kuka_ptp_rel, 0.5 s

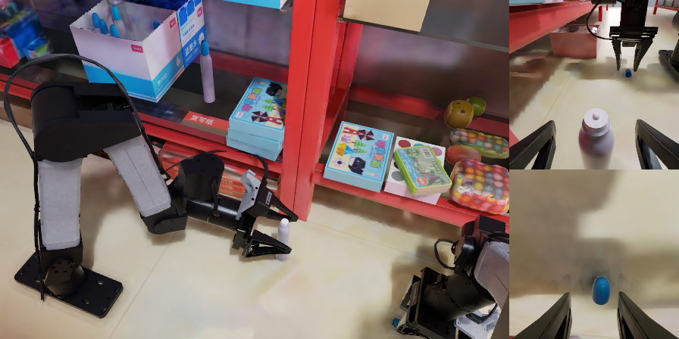R joints -2 70 30 -50 -20 88, 159 -268 27, 1 33 -94, -100 0 -1, 41. L joints -45 108 25 68 35 9, 210 -31 86, 15 -97 -20, -99 -15 -1, 69. Camera -221 -142 736, 63 25 -74, 38 -93 0

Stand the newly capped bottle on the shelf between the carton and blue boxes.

R: PTP_REL {A1 -0.03, A2 0.84, A3 -0.96, A4 1.79, A5 0.00, A6 0.01}
R: GRIP(41.1)
L: GRIP(68.5)
